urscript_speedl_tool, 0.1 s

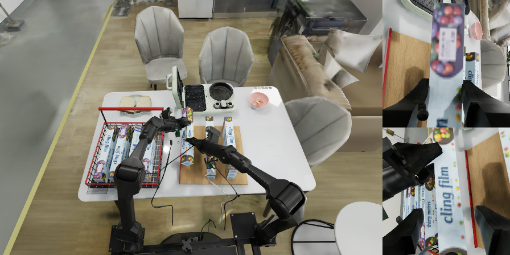R 8 829 478, -59 59 56, 71 71 -1, 68. L -41 856 602, 65 63 43, 70 -71 -1, 37. Camera 1055, -1 82 57, 100 1 0

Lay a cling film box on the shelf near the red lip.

speedl(in_tool([0.000, 0.000, 0.000, 0.00, 0.00, 0.00]), a=5) # right
rq_move(48) # right
speedl(in_tool([0.000, 0.000, 0.000, 0.00, 0.00, 0.00]), a=5) # left
rq_move(187) # left
